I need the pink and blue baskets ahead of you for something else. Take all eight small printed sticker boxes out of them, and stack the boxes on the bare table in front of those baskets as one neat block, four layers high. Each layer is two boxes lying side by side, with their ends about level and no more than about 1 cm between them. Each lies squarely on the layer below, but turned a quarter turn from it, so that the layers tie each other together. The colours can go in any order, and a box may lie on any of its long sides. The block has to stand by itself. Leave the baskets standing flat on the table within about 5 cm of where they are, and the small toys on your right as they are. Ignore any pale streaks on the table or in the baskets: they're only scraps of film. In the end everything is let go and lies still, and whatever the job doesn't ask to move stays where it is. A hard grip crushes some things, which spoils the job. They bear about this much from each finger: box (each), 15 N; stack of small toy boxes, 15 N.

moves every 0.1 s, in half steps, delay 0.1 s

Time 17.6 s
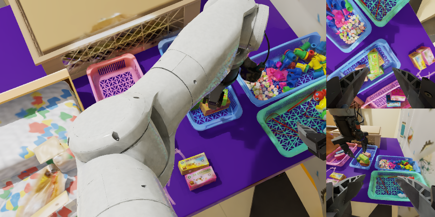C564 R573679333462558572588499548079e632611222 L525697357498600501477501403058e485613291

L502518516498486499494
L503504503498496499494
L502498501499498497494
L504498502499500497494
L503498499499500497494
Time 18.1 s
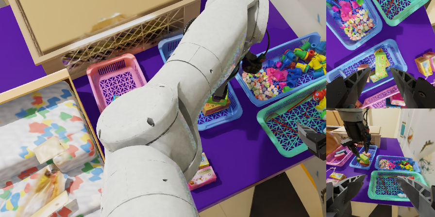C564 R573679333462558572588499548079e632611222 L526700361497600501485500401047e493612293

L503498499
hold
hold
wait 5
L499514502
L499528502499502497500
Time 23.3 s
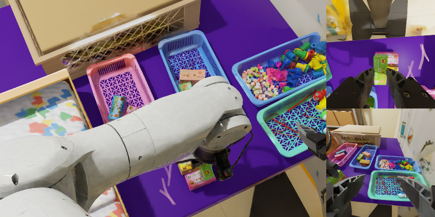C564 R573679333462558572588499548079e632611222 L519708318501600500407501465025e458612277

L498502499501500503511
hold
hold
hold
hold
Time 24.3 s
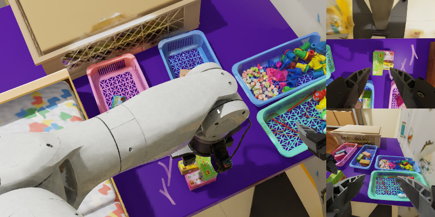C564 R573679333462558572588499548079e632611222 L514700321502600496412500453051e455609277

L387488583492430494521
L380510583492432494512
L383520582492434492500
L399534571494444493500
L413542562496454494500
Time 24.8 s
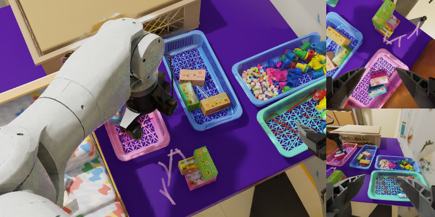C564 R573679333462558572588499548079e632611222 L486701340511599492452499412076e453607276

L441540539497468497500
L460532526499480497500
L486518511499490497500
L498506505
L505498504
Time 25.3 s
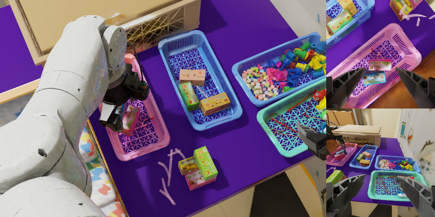C564 R573679333462558572588499548079e632611222 L474709348514599493470498405076e460609281

L505498502
L504498502
L504498502
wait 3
L503514499500502500500
L503528497
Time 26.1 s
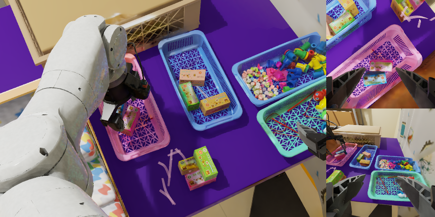C564 R573679333462558572588499548079e632611222 L475709348515599493471498404076e461609282

L503538493
L499540493499504502500
L498528495499504502495
L497516497499500502495
L495506498499500502494
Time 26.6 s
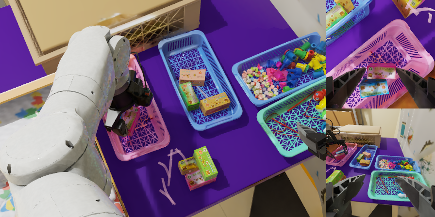C564 R573679333462558572588499548079e632611222 L476716348516599493470498405073e466611283

L496504498499502502494
L498502499499502502494
L498502499499502502494
L496502498499502502494
L496502498499502502494
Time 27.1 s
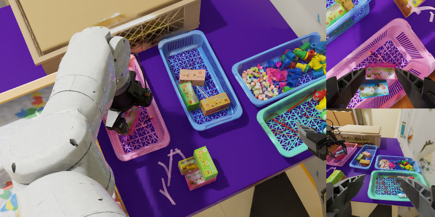C564 R573679333462558572588499548079e632611222 L476716348516598493470498405064e466611284

L496502498499500502495
hold
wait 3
L499476497
L502452496
L530426483503486497495
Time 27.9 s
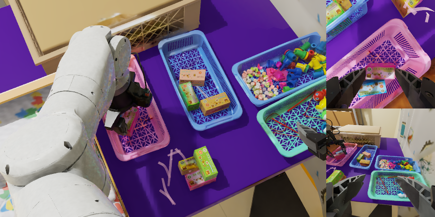C564 R573679333462558572588499548079e632611222 L475714346514599492470496405060e464611282

L559412465504472495507
L577414445503470493500
L588420440503470493500
L591432433502468495500
L593438429502466495500
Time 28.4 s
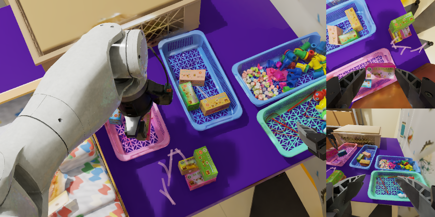C564 R573679333462558572588499548079e632611222 L488695335515599498497498400060e448608268

L597458425502464495500
L598474423502462495500
L586512429501468494500
L567544442501474494500
L543550462500482496500
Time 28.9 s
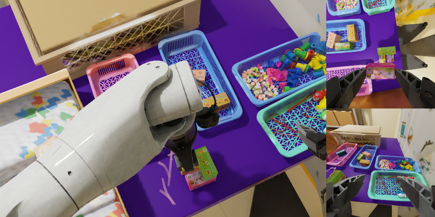C564 R573679333462558572588499548079e632611222 L508691318516599505529501404060e446613257

L527540479499490497500
L511520496
L504504500e509512491
L502496505e505508493
L505496502
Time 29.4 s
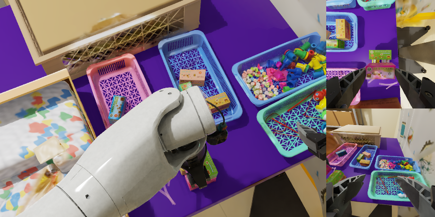C564 R573679333462558572588499548079e632611222 L512698314516599506536500407060e450620252

L505496502
L503496503
L503496503
hold
hold
hold
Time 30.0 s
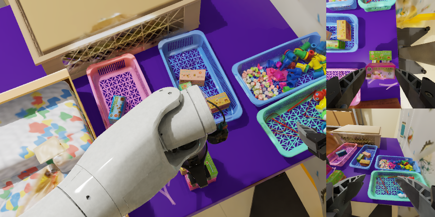C564 R573679333462558572588499548079e632611222 L512698314516598506536500407060e451621252

hold
L503518499499504497500
L502536501499506497500
L497544497
L498540495500502500500
L500532496
L497524497
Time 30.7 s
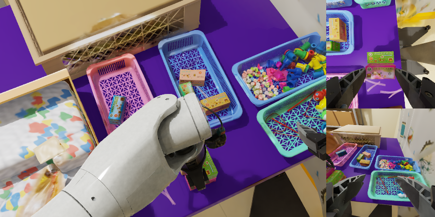C564 R573679333462558572588499548079e632611222 L513705315518598506533500405060e452623251

L499518497
L497514497e511514490
L499508497499500502516e511512490
L498504499500498500516
L497502501500500500510
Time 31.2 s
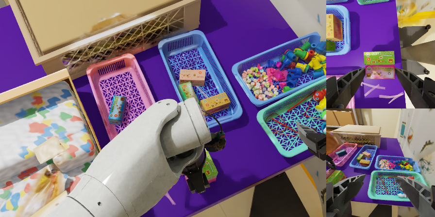C564 R573679333462558572588499548079e632611222 L513708314519598506533499405070e454625250

L496502500
L494502499
L496502500
L496502498
hold
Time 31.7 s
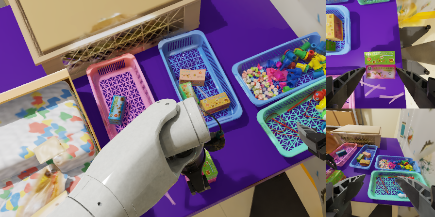C564 R573679333462558572588499548079e632611222 L513708315519598506533499405075e454625249

hold
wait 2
L498476499
L496452500
L508434541503498497495
L523428576505496493495
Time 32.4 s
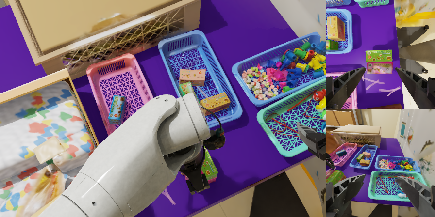C564 R573679333462558572588499548079e632611222 L512703315518598505532499405075e454624251

L538454611507496490494
L542488623508496488494e563520570
L542516622505496489494e580524566
L541532621505494489494
L533544602504494491494
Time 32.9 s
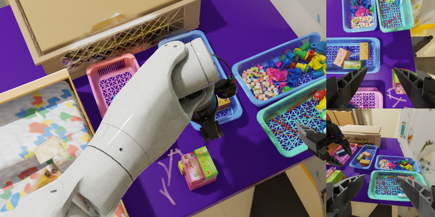C564 R573679333462558572588499548079e632611222 L522698342527596511534501406064e465625266

L527550586501494494494
L519544556500496496494
L512532538500498496494
L503516517499498497494
L504502506501498498494
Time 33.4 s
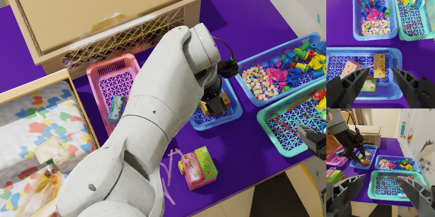C564 R573679333462558572588499548079e632611222 L527708358530594513535502406054e480625278

L505496504501498498494
L504498502499498497494
L504498502498498499495
L506496501
L504498500
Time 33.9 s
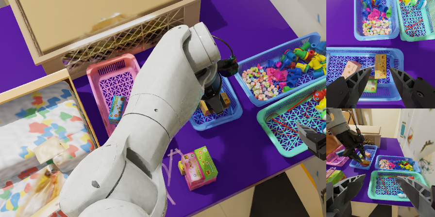C564 R573679333462558572588499548079e632611222 L527708359530594513536502407045e481625279

hold
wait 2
L504516502
L505530502
L505536502
L505536502
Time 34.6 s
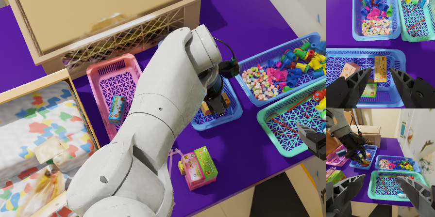C564 R573679333462558572588499548079e632611222 L528712359530594513536501407044e483625279

L504524502500500500495
L502512501500500500495
L500506500500500500494
L502502501501500498494
L499500502501500498494
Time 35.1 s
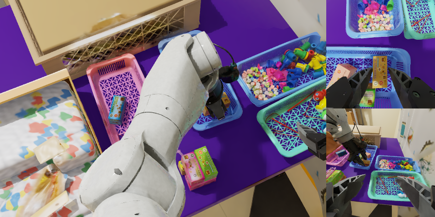C564 R573679333462558572588499548079e632611222 L529716359531594513536501407037e487625281

L499500502500500500494
L497500501502500501494
L499500502502500501494
L498502499499500502494
L498502499499500502495
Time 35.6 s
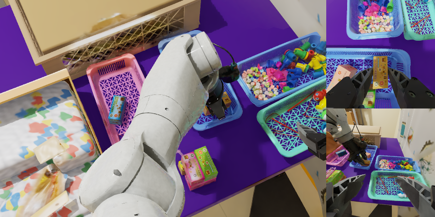C564 R573679333462558572588499548079e632611222 L529716359531594513536501407031e487625280

L501498503500500500495
L499500502500500500507
hold
hold
hold
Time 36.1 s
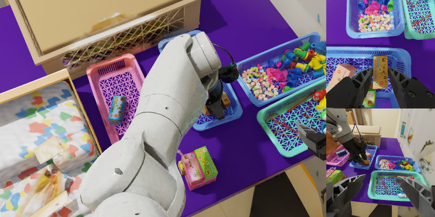C564 R573679333462558572588499548079e632611222 L529716359531594513536501407031e486625280

L501470498
L499440497
L499406482
L499384467
L503384438
L504396417
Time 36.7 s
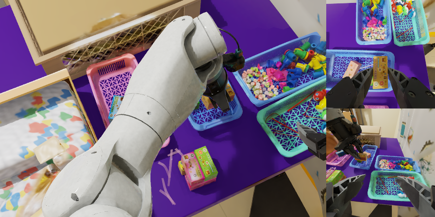C564 R573679333462558572588499548079e632611222 L528696354531594512537500407031e474625275

L500422393
L497440378501504498500
L487480367e450516397
L478508368e461518382
L468548390497502497500
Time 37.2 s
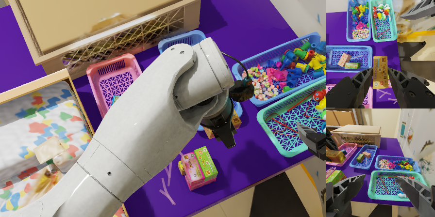C564 R573679333462558572588499548079e632611222 L526682326531594513535501407031e458625257

L459574420
L465572451
L475556473
L486528492e511510481
L493510495e509508489
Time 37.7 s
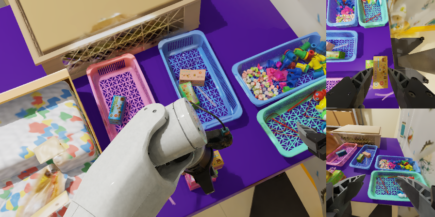C564 R573679333462558572588499548079e632611222 L518696312532594512534501406031e455627238

hold
hold
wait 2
L500508500
L500514500499500497500
L500518500
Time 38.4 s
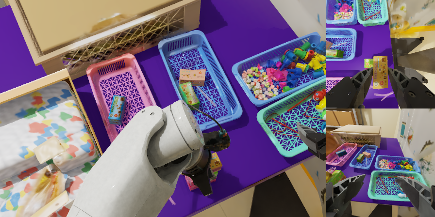C564 R573679333462558572588499548079e632611222 L518697312533594512534500406031e456628237

L500520500
L503514499
L503510497
L503504497499500497516
L503502497498502499516
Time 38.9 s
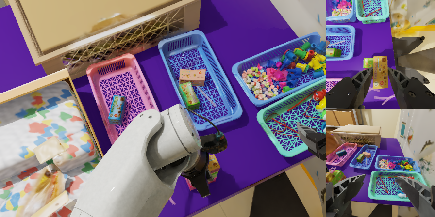C564 R573679333462558572588499548079e632611222 L518700312533594512535500406034e457629236

L501500498498500499510e511508496
Le511508494
hold
hold
hold
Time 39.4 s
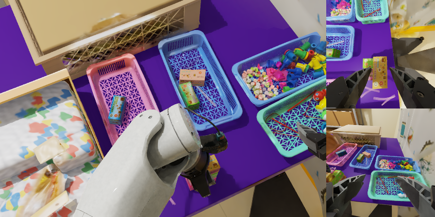C564 R573679333462558572588499548079e632611222 L518701312533594511534499406046e458630236

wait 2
L496474500
L489448500
L459430528498512514507
L433428551494522528507
L405468585496528540517
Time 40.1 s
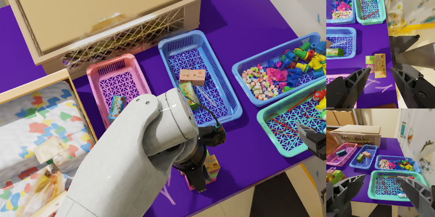C564 R573679333462558572588499548079e632611222 L513691313529596505529497404050e455626242

L397514594496530544514
L398544592496530544515
L401554590497528540508e521460597
L403560586498526539500e528464589
L400558587500526539500
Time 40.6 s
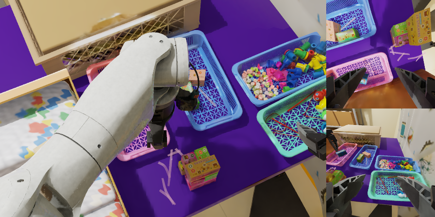C564 R573679333462558572588499548079e632611222 L489697335494600499504500400072e456617268

L408552579502524536500
L416546572501520531500
L435528552500514524500
L453512536502508516500
L476504520503504508500
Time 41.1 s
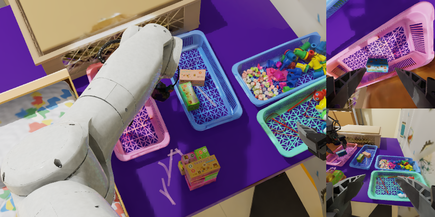C564 R573679333462558572588499548079e632611222 L470708353469595504486499401072e466614281

L492500508
hold
hold
hold
hold
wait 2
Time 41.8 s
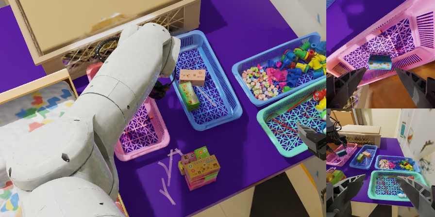C564 R573679333462558572588499548079e632611222 L468708354467594505485500401072e468614283

hold
L497514503
L492530503499502502500
L491538496
L492538494
L495526496498500499495
L498516495498500499495
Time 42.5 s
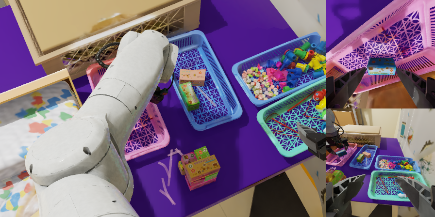C564 R573679333462558572588499548079e632611222 L466715355466594505484500401071e472615284

L499508497500500500494
L502506496498500499494
L501504498498500499494
L501502498501500498494
L501502498501500498495
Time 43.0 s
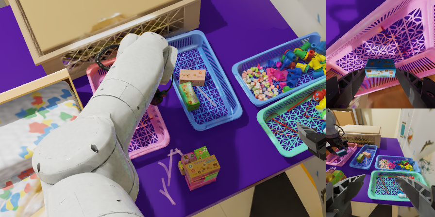C564 R573679333462558572588499548079e632611222 L466716355466594505483500401062e473616284

L500502496
hold
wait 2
L507476494500504500500
L514450493500508500500
L542422488502526501495
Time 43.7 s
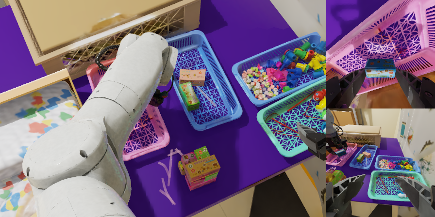C564 R573679333462558572588499548079e632611222 L467714354467594505482499402060e470615282

L569406478502542501495
L592412466502552501495
L598418462502554501507
L604430454503556499500
L603434451503558499500
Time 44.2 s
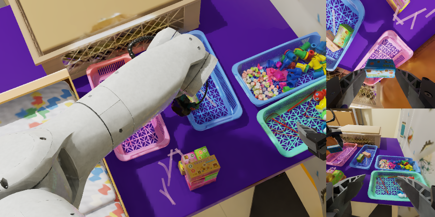C564 R573679333462558572588499548080e632611222 L486693345472594517447499415059e456609277

L604448439502560501500e479462508
L605458435504562502500e487460518
L586490424502558501500
L570514422502556501500
L537532436499536502500
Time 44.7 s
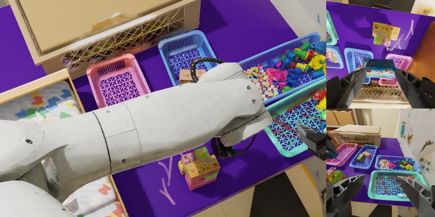C564 R573679333462558572588499548080e632611222 L511685329484594530412500452059e452603277

L513536456498520499500e495494498
L499522482500510500500e495490502
L493506495
hold
hold
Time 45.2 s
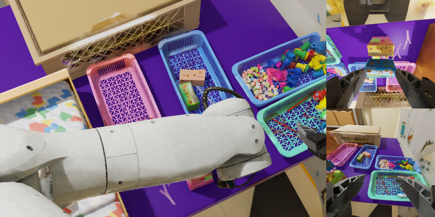C564 R573679333462558572588499548080e632611222 L514690321488594531406500465059e451603276

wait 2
L499516502
L497534501
L497540497
L499536497
L501528498
L501524498
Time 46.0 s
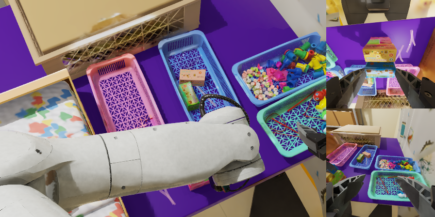C564 R573679333462558572588499548080e632611222 L513697322488594532406500465059e452605276

L503516499
L503510499e503496508
L502506501503502499517e502492510
L500502500500502500517
L499502497500500500510
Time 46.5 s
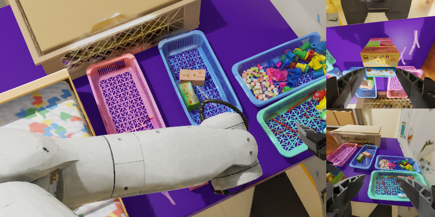C564 R573679333462558572588499548080e632611222 L513700322489594533406501466070e453605277

hold
hold
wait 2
L500474496498496499500
L499450493496494498500
L481438503488468492500
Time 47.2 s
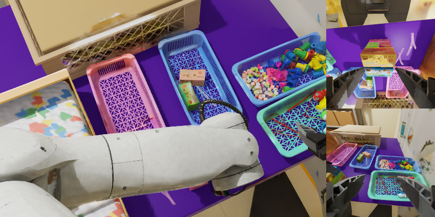C564 R573679333462558572588499548080e632611222 L513697320488594531406500465075e452604276

L464442508479442488500
L452438520479432484500
L446436522478430480500
R479504517495492496500 L440436522483428475500e458460471
R461508533492484494500 L439436523487428475500e456456465
